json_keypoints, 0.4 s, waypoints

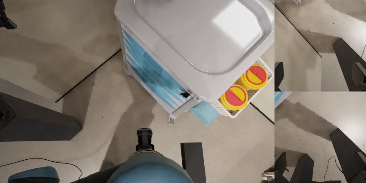R 327 -247 317, 1 -2 -100, -65 -76 1, 85. L 338 248 322, 3 0 -100, -67 -74 -2, 85. Camera 350 -197 755, 16 17 -97, 73 -68 0
{"right": {"points": [325.5, -245.3, 437.3, 361.0, -207.6, 317.0, 292.7, -287.3, 317.6]}, "left": {"points": [334.4, 247.8, 442.2, 303.2, 209.1, 321.1, 373.6, 286.8, 323.5]}}

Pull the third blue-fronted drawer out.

{"right": {"points": [341.5, -282.7, 401.9, 371.3, -240.4, 281.6, 296.4, -313.8, 282.9]}}
